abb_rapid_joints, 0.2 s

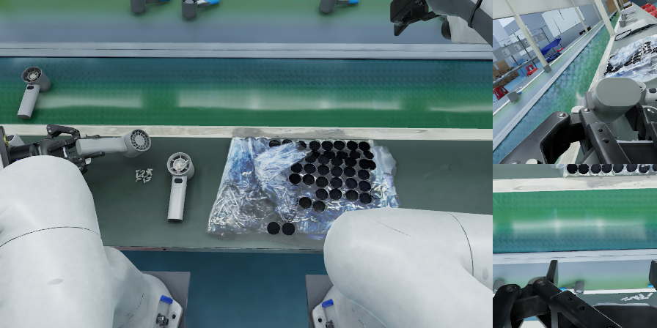R joints -4 -62 -8 -160 -2 126 -8, 347 -274 396, 47 2 -88, 2 100 3, 88. L joints -65 -54 130 -134 -23 101 -10, 312 335 132, 29 -96 3, -84 -27 -47, 34. Camera -123 -9 717, 56 2 -83, 2 -100 -1
T_ROB_R: MoveAbsJ [-3.8,-62.4,-7.6,-160.5,-2.5,125.9,-7.8], vmax, fine, tool0;
T_ROB_R: g_MoveTo 87.6;
T_ROB_L: MoveAbsJ [-65.2,-53.8,130.0,-133.8,-22.8,101.0,-9.8], vmax, fine, tool0;
T_ROB_L: g_MoveTo 34.5;

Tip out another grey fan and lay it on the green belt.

T_ROB_L: MoveAbsJ [-60.6,-46.7,122.9,-139.6,-22.7,109.5,-1.2], vmax, fine, tool0;
T_ROB_L: g_MoveTo 0.0;
